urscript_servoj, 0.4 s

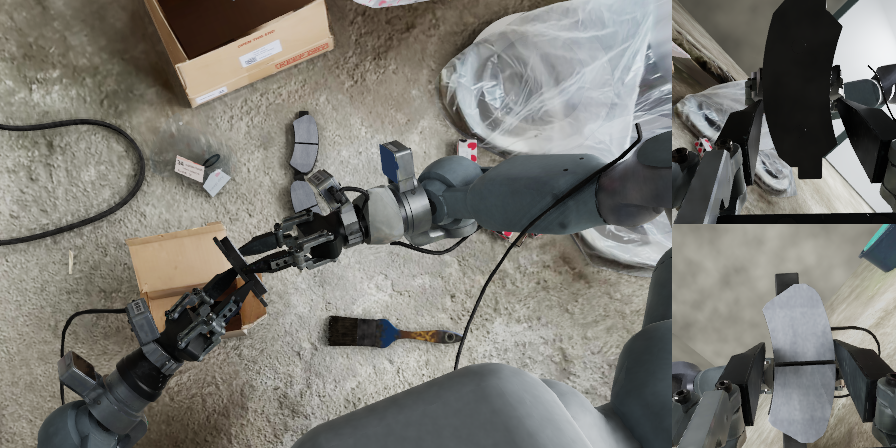R joints -20 54 -70 69 100 13 -67, 340 64 307, 0 99 17, 66 13 -74, 46. L joints 76 -56 -10 -78 -62 4 70, 323 78 294, 38 -91 18, -66 -13 74, 47. Camera 108 32 1445, 20 -8 -98, -36 -93 0
servoj([-0.3560, 0.9475, -1.2253, 1.1990, 1.7501, 0.2216, -1.1644]) # right
rq_move(141) # right
servoj([1.3326, -0.9762, -0.1778, -1.3621, -1.0839, 0.0765, 1.2256]) # left
rq_move(136) # left

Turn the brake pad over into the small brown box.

rq_move(237) # right
servoj([1.3320, -0.9784, -0.1777, -1.3588, -1.0839, 0.0749, 1.2288]) # left
rq_move(250) # left
